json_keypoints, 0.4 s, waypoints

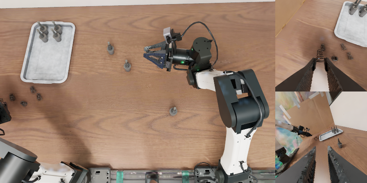R 419 9 172, 15 99 1, 90 -13 -41, 31. L 260 564 77, 66 20 -72, 29 -96 1, 18. Camera 24 24 895, 33 3 -94, -1 -100 -3
{"right": {"points": [401.4, -109.7, 170.8, 395.9, 12.3, 182.6, 442.0, 5.8, 161.8]}, "left": {"points": [180.4, 540.3, 163.4, 265.6, 545.9, 77.1, 254.6, 581.8, 76.6]}}

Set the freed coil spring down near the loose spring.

{"right": {"points": [397.6, -160.3, 186.6, 383.5, -38.4, 187.0, 434.3, -43.2, 186.6]}, "left": {"points": [185.4, 546.4, 112.6, 265.2, 558.5, 22.4, 254.3, 588.7, 22.5]}}
